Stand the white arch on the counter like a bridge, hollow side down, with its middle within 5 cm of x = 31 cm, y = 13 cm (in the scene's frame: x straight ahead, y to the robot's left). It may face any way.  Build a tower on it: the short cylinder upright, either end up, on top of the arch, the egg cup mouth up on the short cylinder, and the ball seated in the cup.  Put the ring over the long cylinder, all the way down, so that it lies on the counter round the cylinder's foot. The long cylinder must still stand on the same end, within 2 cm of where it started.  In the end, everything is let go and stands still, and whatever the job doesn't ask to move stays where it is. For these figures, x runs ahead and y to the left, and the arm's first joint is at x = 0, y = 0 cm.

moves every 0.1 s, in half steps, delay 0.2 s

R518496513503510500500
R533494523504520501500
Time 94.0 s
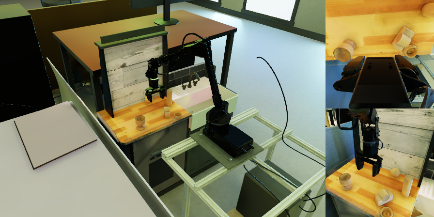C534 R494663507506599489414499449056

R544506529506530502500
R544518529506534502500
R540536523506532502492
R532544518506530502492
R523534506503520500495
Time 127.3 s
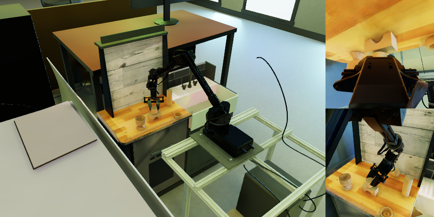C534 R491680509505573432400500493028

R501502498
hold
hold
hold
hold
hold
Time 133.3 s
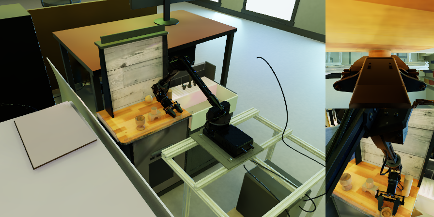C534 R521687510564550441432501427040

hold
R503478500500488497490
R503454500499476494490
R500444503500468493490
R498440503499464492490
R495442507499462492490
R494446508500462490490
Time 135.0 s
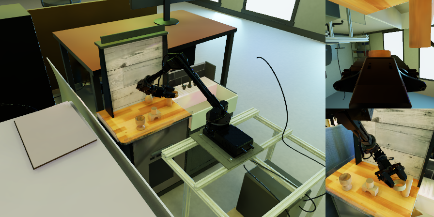C534 R516662525596526514513506401040

R484494523500480493490
R487496518500482493490
R485494524500480490490
R484496523500480493490
R488498516501486496490
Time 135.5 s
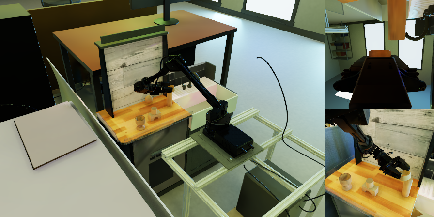C534 R511660533593515534534503406040

R491500513501490496490
R491502513501490496490
R491502513501490496490
R489504512500488497490
R489504512500488497490
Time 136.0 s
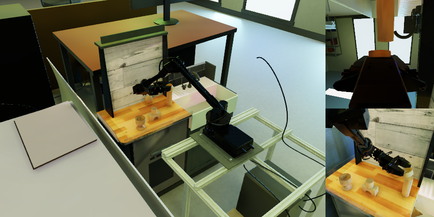C534 R509661536590511542542502409040

R491500509501492498490
R495498504
R496496502
R499496502
R498496503
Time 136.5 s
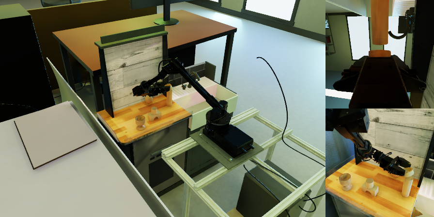C534 R509662537588509546546501411040

R499496502
R497496500
hold
R503506502499500502490
R509518504496502502490
R509514501
R512512501
R514512500
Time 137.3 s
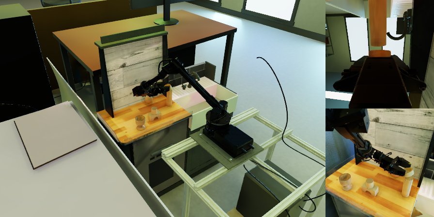C534 R508663538587511547548501412040

R513510499
R513508502495502507490
R515506503491502513490
R516504502487504522490
R512504504485504528490
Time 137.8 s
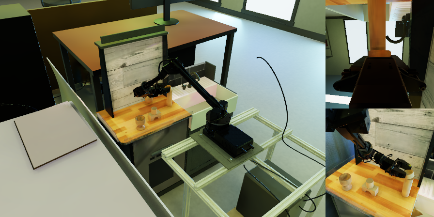C534 R509666539586515548548500412040

R510506503484504530490
R511508498482504529490
R508512499482502529490
R508514499483502527490
R507512497490502517490
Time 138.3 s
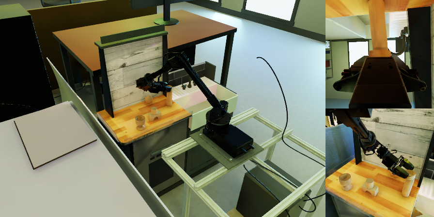C534 R510665540579543543547503412040

R508512496495502507490
R507514493
R506514495
R505512496
R503514495
